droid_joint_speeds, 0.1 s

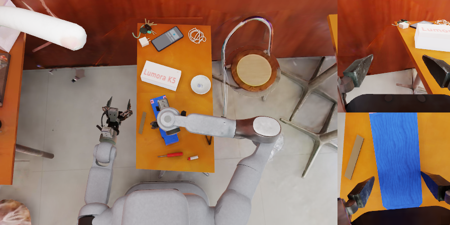R joints 18 58 -62 109 153 -27 78, 418 -13 58, 18 7 -98, 30 -96 -1, 88. L joints 75 -73 -25 -115 -14 23 -1, 538 205 74, 94 -15 -29, -15 -99 0, 88. Camera 118 -30 1391, 25 0 -97, -1 -100 0

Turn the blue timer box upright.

[0.02, 0.03, -0.16, -0.06, -0.10, 0.03, -0.15, 0.00, 0.00, 0.00, 0.00, 0.00, 0.00, 0.00, 0.00, 0.00]
